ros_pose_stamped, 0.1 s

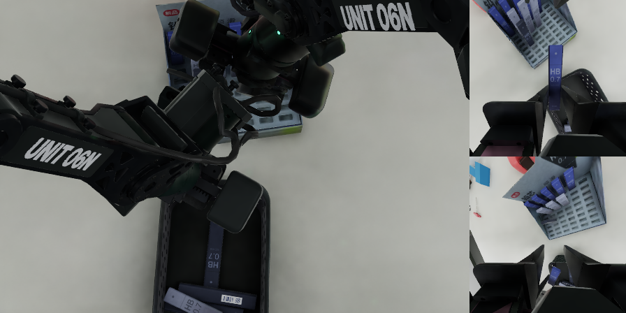R 381 -20 162, 19 36 -91, -25 -88 -40, 32. L 279 27 126, 36 -15 -92, -51 -86 -6, 17. Camera -13 -13 838, 40 -2 -92, -2 -100 1
right_pose: {position: {x: 0.3808, y: -0.0198, z: 0.1625}, orientation: {x: -0.967, y: 0.145, z: -0.070, w: 0.199}}
right_gripper: {position: 0.0324}
left_pose: {position: {x: 0.2792, y: 0.0274, z: 0.1260}, orientation: {x: 0.943, y: -0.267, z: 0.198, w: 0.026}}
left_gripper: {position: 0.0175}

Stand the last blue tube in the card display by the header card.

right_pose: {position: {x: 0.3692, y: -0.0272, z: 0.1674}, orientation: {x: -0.948, y: 0.205, z: -0.026, w: 0.244}}
right_gripper: {position: 0.0332}
left_pose: {position: {x: 0.2929, y: 0.0279, z: 0.1287}, orientation: {x: 0.914, y: -0.333, z: 0.232, w: 0.014}}
left_gripper: {position: 0.0000}
